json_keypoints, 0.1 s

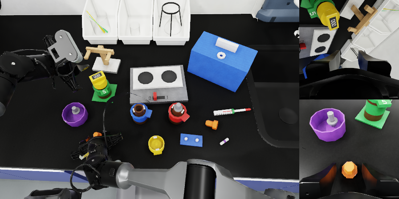R 210 228 21, 64 31 -71, 43 -90 -1, 51. L 377 248 230, 67 -35 -66, 73 49 48, 34. Camera -9 4 697, 48 6 -87, 4 -100 -4
{"right": {"points": [133.8, 190.9, 106.0, 194.9, 260.0, 21.4, 225.3, 195.7, 20.7]}, "left": {"points": [296.9, 290.4, 308.6, 396.7, 261.3, 242.7, 357.0, 234.7, 216.8]}}

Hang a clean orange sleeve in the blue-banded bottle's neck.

{"right": {"points": [136.3, 191.9, 104.6, 198.1, 260.5, 20.3, 227.7, 196.8, 19.5]}, "left": {"points": [296.9, 290.4, 308.5, 396.8, 261.3, 242.8, 356.9, 234.7, 216.7]}}
